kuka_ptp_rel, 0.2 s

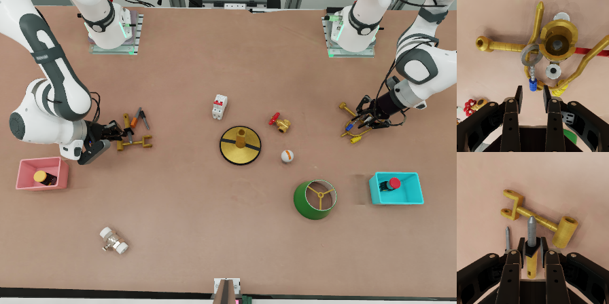R joints -4 24 9 -122 27 126 -43, 484 -397 64, -28 41 -87, 38 -78 -50, 23. L joints 6 8 -3 -151 -64 149 -76, 414 481 58, 10 -45 -89, 70 66 -26, 34. Camera 889 6 1027, -34 -1 -94, -1 100 0

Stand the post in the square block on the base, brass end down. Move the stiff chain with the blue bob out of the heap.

R: PTP_REL {A1 0.10, A2 -0.35, A3 0.17, A4 -0.70, A5 0.23, A6 0.39, A7 0.00}
R: GRIP(24.3)
L: PTP_REL {A1 0.03, A2 0.42, A3 -0.04, A4 -0.11, A5 -0.79, A6 0.24, A7 0.92}
L: GRIP(34.9)
